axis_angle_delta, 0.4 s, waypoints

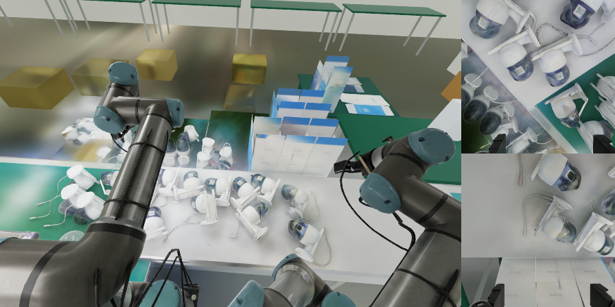R 378 -319 544, 49 2 -87, -1 100 1, 88. L 506 481 535, 21 29 -93, -80 60 1, 88. Camera -103 70 1098, 69 3 -72, 6 -100 3

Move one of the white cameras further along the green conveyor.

left position: 5.0 16.1 -6.7; rotation: 0.04 0.04 1.00 34.1
